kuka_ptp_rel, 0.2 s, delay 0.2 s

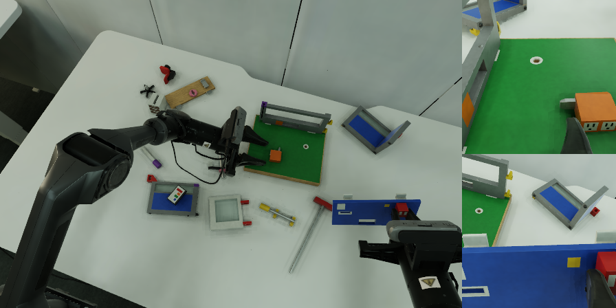R joints 10 76 -27 20 -16 -34, 357 -254 210, 86 10 -50, 25 -94 24, 16. L joints -10 152 -100 91 -63 -44, 475 21 48, 13 -93 -35, -99 -13 -1, 47. Camera 164 -1 733, 38 13 -92, 31 -95 0

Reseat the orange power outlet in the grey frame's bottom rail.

R: GRIP(0.0)
L: PTP_REL {A1 -0.58, A2 0.51, A3 -0.63, A4 -0.37, A5 0.38, A6 -0.10}
L: GRIP(48.5)
